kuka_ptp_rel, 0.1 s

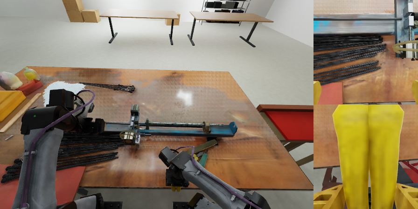R joints 40 66 40 -68 0 42, 111 -139 72, -5 -5 -100, -4 -100 5, 48. L joints 12 76 99 -84 7 11, 273 265 319, 49 -2 -87, -2 -100 2, 93. Camera -48 -24 799, 70 -2 -72, 0 -100 3

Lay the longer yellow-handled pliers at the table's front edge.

R: PTP_REL {A1 4.50, A2 2.20, A3 1.14, A4 1.00, A5 -0.04, A6 2.60}
R: GRIP(3.4)
